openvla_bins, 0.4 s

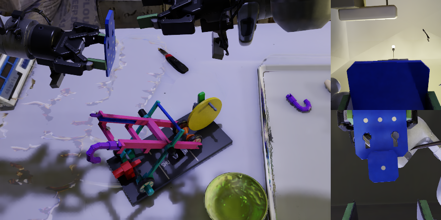R -41 -188 638, -97 9 21, -7 78 -62, 64. L -123 -125 737, 98 17 -3, 16 -77 61, 75. Camera 846, -9 -62 -78

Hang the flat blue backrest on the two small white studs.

128 128 128 128 128 128 186 127 129 129 129 127 129 99
